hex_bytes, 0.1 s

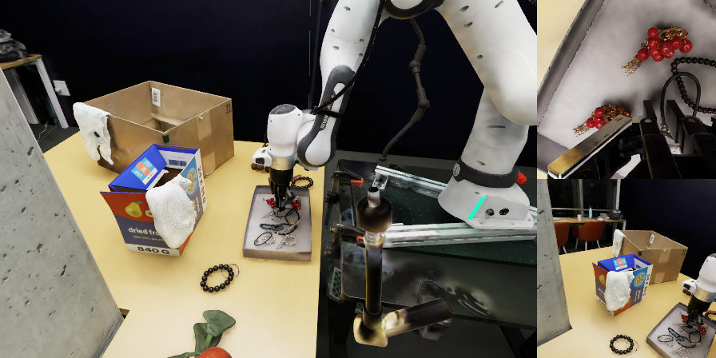R 41 656 786, 1 100 0, 46 0 -89, 17. Camera 683, 0 57 82, 100 0 0

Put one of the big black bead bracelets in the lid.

8038037F8800800800CEF
